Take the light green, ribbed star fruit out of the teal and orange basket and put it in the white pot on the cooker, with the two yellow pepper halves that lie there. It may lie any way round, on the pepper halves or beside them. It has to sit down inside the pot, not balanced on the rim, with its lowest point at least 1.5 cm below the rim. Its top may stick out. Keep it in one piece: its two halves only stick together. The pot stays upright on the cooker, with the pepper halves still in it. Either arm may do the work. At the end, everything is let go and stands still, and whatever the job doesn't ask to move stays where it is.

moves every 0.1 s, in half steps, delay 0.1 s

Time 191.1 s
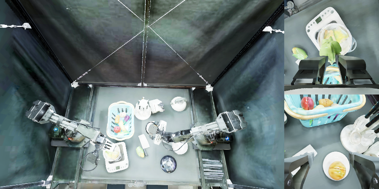C564 R521759310445573541463522410064 L457749279514598484591481462013

L495514493
L495514493
L495514493
L497512495
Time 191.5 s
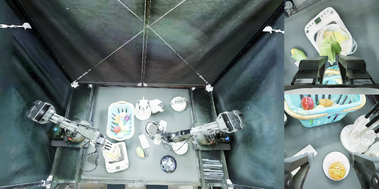C564 R521759310445573541463522410064 L456751278514598484590481462013

L498506497
L498502497
hold
hold
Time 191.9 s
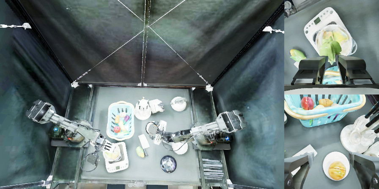C564 R521759310445573541463522410064 L456752278515598484590480462013

hold
hold
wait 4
L499524498
L502542499
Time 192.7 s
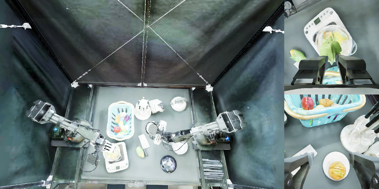C564 R521759310445573541463522410064 L456753278515598484591480462013

L502540499
L502536499
L502534499
L502532499
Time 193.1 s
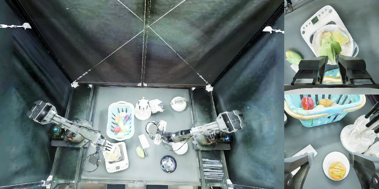C564 R521759310445573541463522410064 L456760277515598484591480463013

L502526499
L502520499
L500518497
L499516498
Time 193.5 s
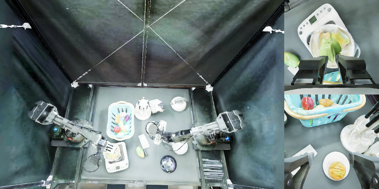C564 R521759310445573541463522410064 L456764277515598484591480463013

L497516500
L501516502
L503512500
L500508500
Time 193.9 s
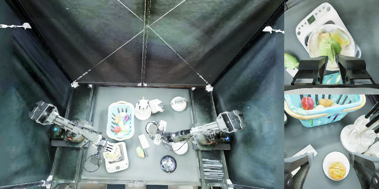C564 R521759310445573541463522410064 L456767277515598484591480463013

L498504501
hold
hold
hold
L500502500500500500515
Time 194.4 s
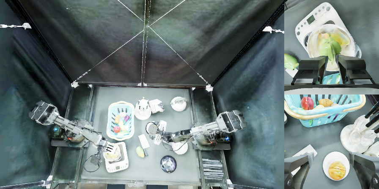C564 R521759310445573541463522410064 L456767277515598484591480463013

L500502500500500500515
L500502500500500500510
hold
hold
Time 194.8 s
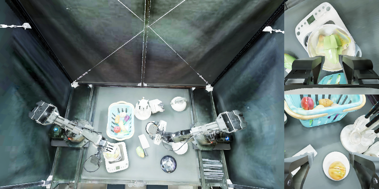C564 R521759310445573541463522410064 L456767277515598484591480463027

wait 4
L500478500
L498458501
L500424500500500500518
L502400499499500496518
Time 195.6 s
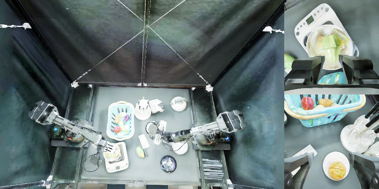C564 R521759310445573541463522410064 L455762277513598484591482462035

L487394499499500496509
L470392499
L456404500
L448410500
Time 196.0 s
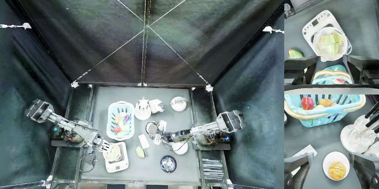C564 R521759310445573541463522410064 L450746277513598484591482463044

L466442500
L487470499
L503484500
L504488499
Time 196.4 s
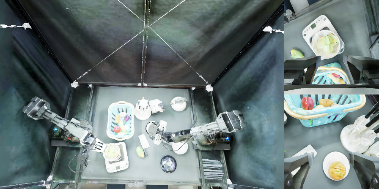C564 R521759310445573541463522410064 L446740277513598484591481462044

L504488499
L503488500
L503490500
L504490499
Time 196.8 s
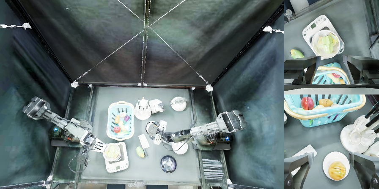C564 R521759310445573541463522410064 L446740277514598484591481462044

L504488499
L504490499
L506490501
L504490499
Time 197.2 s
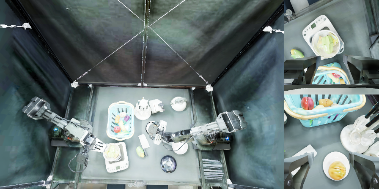C564 R521759310445573541463522410064 L446740277514598484591481462044

L504488499
L504490499
L504490499
L504490499
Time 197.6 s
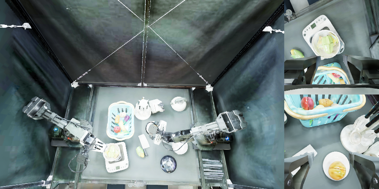C564 R521759310445573541463522410064 L446740277514598484591481462044

L504490499
L504490499
L504490499
L504488499
L504490499
L504490499
L504490499
L504490499
L506490501
L504490499
done
